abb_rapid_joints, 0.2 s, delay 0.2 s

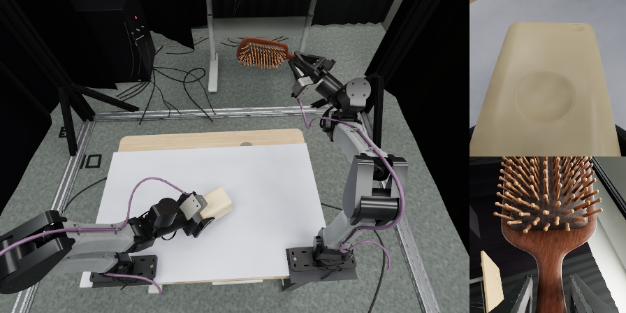R joints -7 93 65 60 -51 -59, 445 -228 430, 62 71 32, -14 -30 94, 26. L joints -57 71 7 31 0 0, 165 60 63, 46 -70 -54, -84 -55 0, 80. Camera -141 -41 887, 53 -1 -85, -5 -100 -1
T_ROB_R: MoveAbsJ [-6.8,93.3,65.0,59.5,-51.2,-59.4], vmax, fine, tool0;
T_ROB_R: g_MoveTo 26.4;
T_ROB_L: MoveAbsJ [-56.9,70.9,7.2,30.9,0.1,-0.2], vmax, fine, tool0;
T_ROB_L: g_MoveTo 79.9;

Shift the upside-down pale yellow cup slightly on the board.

T_ROB_R: MoveAbsJ [-11.0,81.0,46.3,54.1,-56.0,-43.0], vmax, fine, tool0;
T_ROB_R: g_MoveTo 0.0;
T_ROB_L: MoveAbsJ [-57.3,83.2,3.4,59.5,0.5,0.1], vmax, fine, tool0;
T_ROB_L: g_MoveTo 65.8;
